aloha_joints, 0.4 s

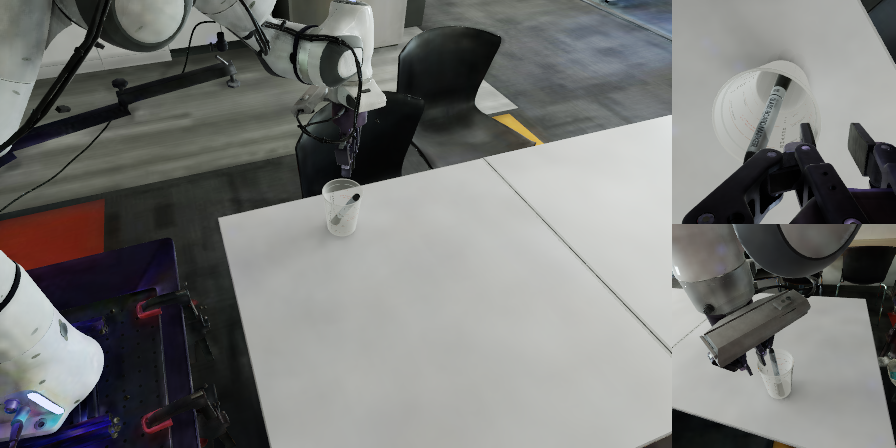R joints 22 41 5 -93 -12 128 69, 608 278 141, -4 -11 -99, 61 79 -11, 31. Camera 297 -445 761, 26 65 -71, 93 -36 1
[0.376, 0.709, 0.091, -1.619, -0.204, 2.238, 1.209, 0.35]

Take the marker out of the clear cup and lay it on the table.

[0.592, 0.584, -0.086, -1.844, -0.439, 2.365, 1.662, 0.35]
